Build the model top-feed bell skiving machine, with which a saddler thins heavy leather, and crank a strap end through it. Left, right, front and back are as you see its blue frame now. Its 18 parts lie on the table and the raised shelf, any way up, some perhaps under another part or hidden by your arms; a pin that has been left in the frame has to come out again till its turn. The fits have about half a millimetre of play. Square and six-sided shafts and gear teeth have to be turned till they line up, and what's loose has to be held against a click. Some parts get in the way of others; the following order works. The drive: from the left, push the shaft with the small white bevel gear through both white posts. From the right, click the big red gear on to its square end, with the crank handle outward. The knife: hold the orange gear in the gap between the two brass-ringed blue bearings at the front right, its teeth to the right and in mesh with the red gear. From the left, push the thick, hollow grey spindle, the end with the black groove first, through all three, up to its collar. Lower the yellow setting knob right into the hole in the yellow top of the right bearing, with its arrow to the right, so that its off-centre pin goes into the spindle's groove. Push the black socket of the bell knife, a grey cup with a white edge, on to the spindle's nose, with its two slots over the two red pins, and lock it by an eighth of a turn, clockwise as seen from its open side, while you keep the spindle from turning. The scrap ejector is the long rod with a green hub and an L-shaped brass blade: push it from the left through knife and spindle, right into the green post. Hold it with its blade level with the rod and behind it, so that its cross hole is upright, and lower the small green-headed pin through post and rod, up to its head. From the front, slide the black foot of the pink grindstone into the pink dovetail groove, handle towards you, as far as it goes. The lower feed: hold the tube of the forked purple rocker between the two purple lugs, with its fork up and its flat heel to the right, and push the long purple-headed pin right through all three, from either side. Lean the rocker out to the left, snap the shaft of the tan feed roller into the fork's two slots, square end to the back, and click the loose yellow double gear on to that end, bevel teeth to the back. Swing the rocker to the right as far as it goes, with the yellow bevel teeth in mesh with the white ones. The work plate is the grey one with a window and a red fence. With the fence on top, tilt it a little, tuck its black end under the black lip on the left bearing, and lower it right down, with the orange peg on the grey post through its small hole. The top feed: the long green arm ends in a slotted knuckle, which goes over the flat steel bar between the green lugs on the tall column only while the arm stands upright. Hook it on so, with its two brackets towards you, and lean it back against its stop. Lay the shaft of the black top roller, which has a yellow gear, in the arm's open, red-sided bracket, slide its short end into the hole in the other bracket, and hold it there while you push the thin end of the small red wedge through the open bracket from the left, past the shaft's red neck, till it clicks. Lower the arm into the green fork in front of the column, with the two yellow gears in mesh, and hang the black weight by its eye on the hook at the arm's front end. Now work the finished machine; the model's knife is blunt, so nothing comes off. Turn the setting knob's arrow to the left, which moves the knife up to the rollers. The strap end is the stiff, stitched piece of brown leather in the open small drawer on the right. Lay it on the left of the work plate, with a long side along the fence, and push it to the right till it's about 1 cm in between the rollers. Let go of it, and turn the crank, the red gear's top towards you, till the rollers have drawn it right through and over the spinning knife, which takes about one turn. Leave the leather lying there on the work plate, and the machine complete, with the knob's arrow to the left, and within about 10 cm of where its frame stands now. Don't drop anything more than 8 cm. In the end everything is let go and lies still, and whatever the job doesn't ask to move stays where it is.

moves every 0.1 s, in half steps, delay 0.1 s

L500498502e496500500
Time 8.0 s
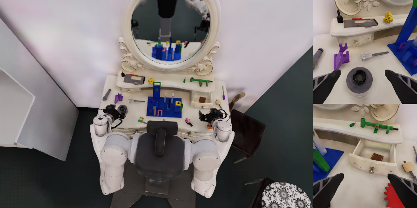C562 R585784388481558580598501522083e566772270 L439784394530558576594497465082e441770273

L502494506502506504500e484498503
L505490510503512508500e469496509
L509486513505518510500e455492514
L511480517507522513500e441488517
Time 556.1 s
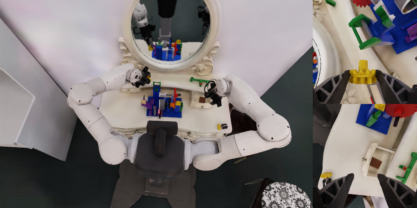C562 R588756394491598520477479595046e614667310 L486763439536584541459554427045e414683355

L497502490487468485490
L495504490487468485490
L497504490487468485490
L497504490487468485490e494504497
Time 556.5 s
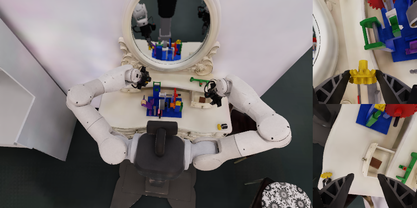C562 R588756394491598520477479595046e614667310 L485763437535583542484550415045e412684354

L497502490487468485490
L493502491487468485490
L495502490489468483490
L497504488487468483490
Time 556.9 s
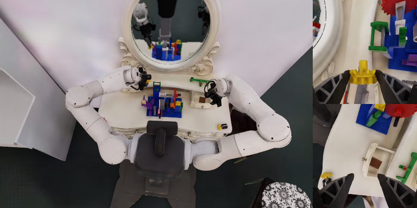C562 R588756394491598520477479595046e614667310 L485763436535583543510542410045e410686353

L497504488487470485490
L497502490489470485490
L495504488487468483490
L497504486487468483490
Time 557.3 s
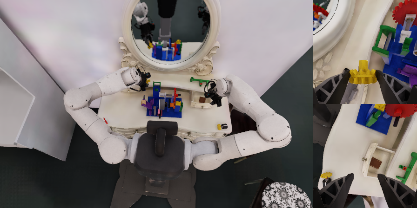C562 R588756394491598520477479595046e614667310 L484763434535583544536531412045e407690352

L495502488489468485490
L497504488487468483490
L497506488487468483490
L495510488487470485490e496498496
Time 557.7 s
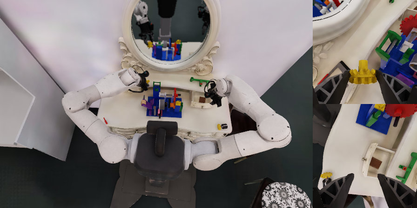C562 R588756394491598520477479595046e614667310 L483763432535582545559518422045e405694351

L497512488487470483490e498494496
L495514492489468485490
L495518492489468485490
L497522490489470483490
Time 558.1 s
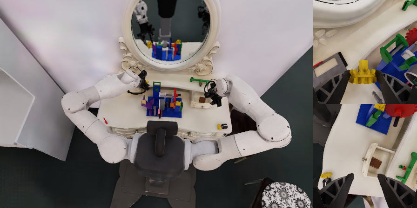C562 R588756394491598520477479595046e614667310 L482765430534582546575505434045e404694350

L497524490488470481490
L497528490486468481490
L497530490487468483490
L497532492489470483490
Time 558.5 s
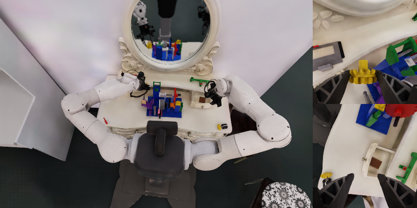C562 R588756394491598520477479595046e614667310 L482770428534582547589488456045e403698350

L497534492489470483490
L495534492489472485490
L497528492491476487490
L498522494491480489490
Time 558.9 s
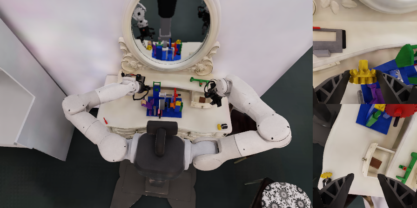C562 R588756394491598520477479595046e614667310 L481776427534581548594475476045e402701350

L500512496495490492490
L500510498498492494490
L498512498496490494490e502498502
L500514494494490495490
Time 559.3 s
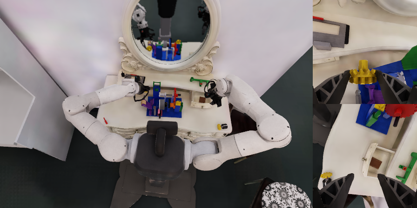C562 R588756394491598520477479595046e614667310 L481779426534581548594469485045e402702349

L500512498496490494490
L498512500498490494490
L498514498496490494490
L498508498496492496490
